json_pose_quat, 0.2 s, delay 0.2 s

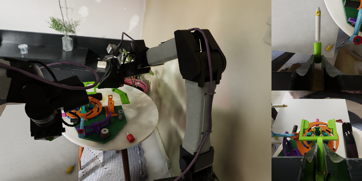R 372 -64 158, -4 98 -22, 100 4 0, 10. L 161 95 119, 60 9 -79, 11 -99 -2, 13. Camera -269 -20 560, 80 -24 -55, -21 -97 11
{"right": {"position": [0.372, -0.064, 0.158], "rotation": [0.452, -0.542, -0.560, -0.434], "gripper": 0.010}, "left": {"position": [0.161, 0.095, 0.119], "rotation": [0.030, -0.946, -0.050, -0.320], "gripper": 0.013}}

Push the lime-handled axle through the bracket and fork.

{"right": {"position": [0.369, -0.060, 0.155], "rotation": [0.454, -0.543, -0.559, -0.432], "gripper": 0.000}, "left": {"rotation": [0.030, -0.945, -0.050, -0.321], "gripper": 0.000}}
